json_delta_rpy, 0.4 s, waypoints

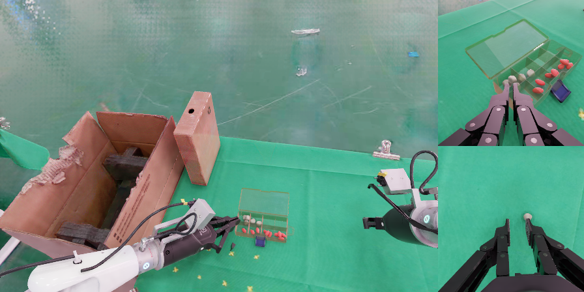R 590 -203 44, 44 9 -90, 21 -98 0, 23. L 533 141 40, 64 -57 -52, -66 -75 0, 4. Camera 227 28 725, 62 24 -75, 22 -97 -12

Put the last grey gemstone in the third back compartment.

{"right": {"position": {"x": 7.8, "y": -18.9, "z": -6.5}, "rotation": {"roll": 0.2, "pitch": 0.0, "yaw": -1.8}, "grip": 0.25}, "left": {"position": {"x": -4.2, "y": 0.9, "z": -5.8}, "rotation": {"roll": 0.6, "pitch": 0.6, "yaw": -0.2}, "grip": 0.03}}
